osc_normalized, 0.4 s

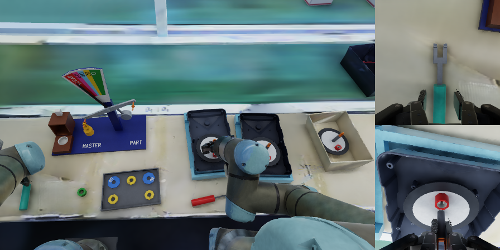R 373 -132 76, 54 14 -83, -24 97 1, 13. L 242 525 53, 0 0 -100, 19 -98 0, 43. Camera 4 1 799, 53 -5 -85, -3 -100 4

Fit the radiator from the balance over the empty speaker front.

[0.001, 0.000, 0.006, 0.000, 0.004, 0.001, 0.18, 0.000, 0.000, 0.000, 0.000, 0.000, 0.000, 0.04]
